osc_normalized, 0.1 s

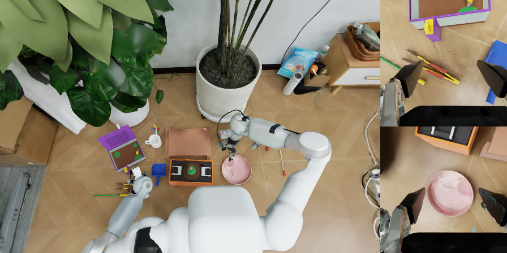R 403 -161 266, -28 12 -95, 95 18 -26, 80. L 330 415 158, 37 35 -86, 39 -90 -19, 79. Camera 44 59 1506, 41 0 -91, -5 -100 -2

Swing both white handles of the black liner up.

[-0.012, 0.051, -0.013, 0.007, -0.041, -0.049, -0.60, 0.007, -0.032, 0.004, -0.007, 0.015, -0.053, -0.61]
